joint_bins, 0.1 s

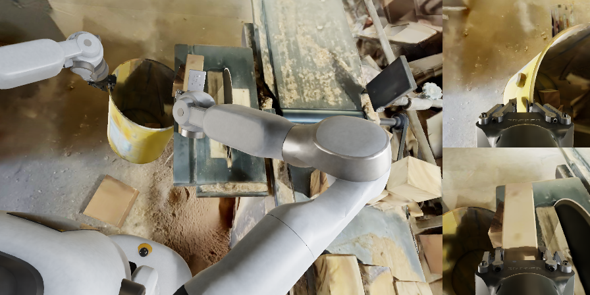R joints -151 -62 86 101 129 -1 43, 589 -37 83, 63 20 -75, 25 -97 -5, 54. L joints 11 -47 47 -73 -133 31 -62, 585 278 -65, 24 9 -97, 33 -94 0, 16. Camera 76 -183 884, 42 0 -91, 29 -95 13

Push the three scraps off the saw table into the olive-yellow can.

128 127 128 128 128 128 129 63 128 128 128 128 128 128 128 0
